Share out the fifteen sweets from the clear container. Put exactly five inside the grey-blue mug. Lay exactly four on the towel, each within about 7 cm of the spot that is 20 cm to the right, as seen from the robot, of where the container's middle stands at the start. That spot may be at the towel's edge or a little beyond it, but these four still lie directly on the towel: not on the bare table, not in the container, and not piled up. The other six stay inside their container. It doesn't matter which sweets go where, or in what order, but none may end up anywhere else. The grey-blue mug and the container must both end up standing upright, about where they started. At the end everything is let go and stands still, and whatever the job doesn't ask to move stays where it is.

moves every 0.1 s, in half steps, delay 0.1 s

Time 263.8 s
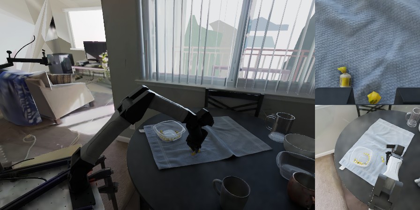C523 R550638423535584541575501433011

R512510505504496494500
R512508505504496494500
R510510503
R506510500
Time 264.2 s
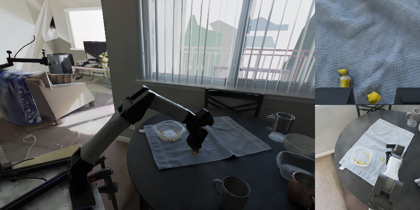C523 R551639423536583543575501434011

R502508498
R502504496
hold
hold
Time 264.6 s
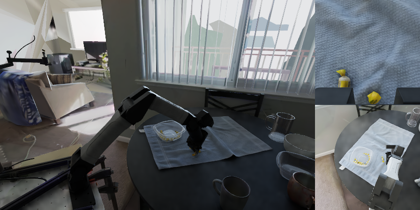C523 R551640423536582544576501435011

hold
hold
hold
R498498500500500500514
R498498500500500500509
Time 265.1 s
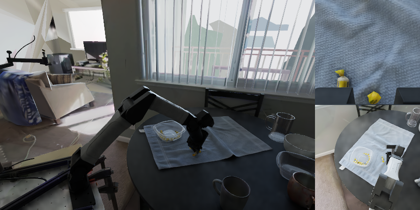C523 R552640423537582544576501435014

hold
R500498500500500500495
R500498500500502500505
hold
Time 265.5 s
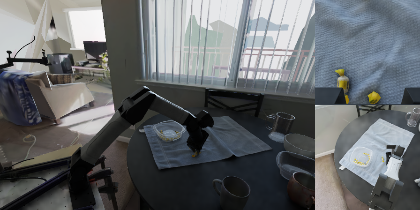C523 R552640423537582544576501435021

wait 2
R508452504502500492500
R518406509507500482500
R521358511511500473500
R527312513514500465500
R525328511514500467500
R507344524511486475500
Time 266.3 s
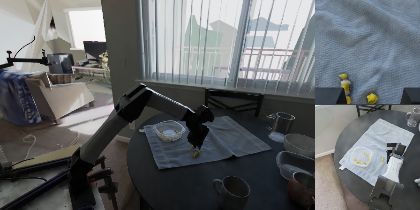C523 R553630424542578546576498435020

R484374535507472484500
R462418546502458498500
R441442549498450508500
R427464554497446514500
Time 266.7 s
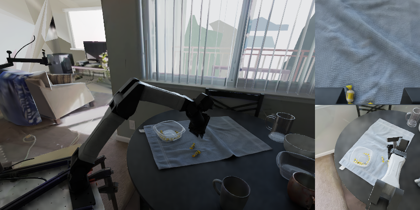C523 R554617427542574553582494442020

R415488560497442520500
R405514557497440526500
R399532551496440532500
R394532545498442534500
